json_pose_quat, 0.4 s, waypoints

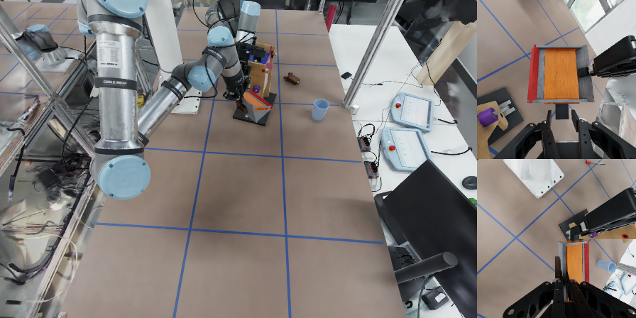R 381 -346 316, 21 21 -95, 69 66 30, 7. L 354 -234 295, -17 -53 -83, -61 -60 51, 46. Camera 414 -1141 1008, -3 58 -82, 100 6 0
{"right": {"position": [0.381, -0.346, 0.316], "rotation": [0.057, 0.386, 0.910, 0.140], "gripper": 0.007}, "left": {"position": [0.354, -0.234, 0.295], "rotation": [0.289, 0.895, -0.339, 0.015], "gripper": 0.046}}

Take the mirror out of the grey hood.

{"right": {"position": [0.380, -0.346, 0.316], "gripper": 0.000}, "left": {"position": [0.351, -0.241, 0.287], "rotation": [0.289, 0.896, -0.338, 0.014]}}
